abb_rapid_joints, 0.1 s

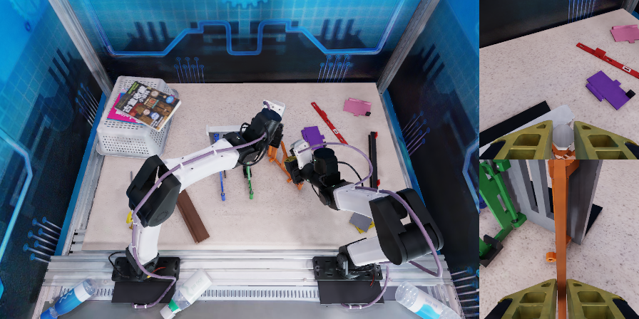R joints 18 83 25 27 -14 -9, 335 -149 96, 71 50 -50, 57 -82 0, 5. L joints -49 113 88 -7 -19 -13, 409 -92 204, 76 -40 -51, -45 -89 3, 14. Camera -151 12 970, 49 1 -87, 0 -100 -1
T_ROB_R: MoveAbsJ [18.4,82.5,24.5,26.9,-14.1,-8.7], vmax, fine, tool0;
T_ROB_R: g_MoveTo 5.4;
T_ROB_L: MoveAbsJ [-48.8,112.8,88.1,-7.2,-18.8,-13.0], vmax, fine, tool0;
T_ROB_L: g_MoveTo 13.7;

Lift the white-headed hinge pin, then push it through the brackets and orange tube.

T_ROB_R: g_MoveTo 0.0;
T_ROB_L: MoveAbsJ [-48.8,115.7,87.7,-6.5,-18.4,-12.7], vmax, fine, tool0;
T_ROB_L: g_MoveTo 11.2;
